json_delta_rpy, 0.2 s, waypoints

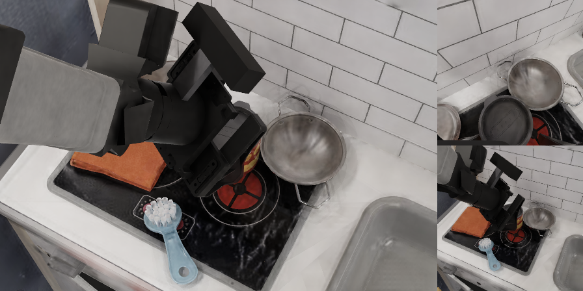R 417 6 37, 60 -40 -69, -52 -85 3, 74. Camera 95 -175 676, 45 25 -86, 48 -88 0

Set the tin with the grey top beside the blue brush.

{"arm": {"position": {"x": 17.1, "y": -0.8, "z": 2.4}, "rotation": {"roll": 0.5, "pitch": -1.2, "yaw": 1.5}}}
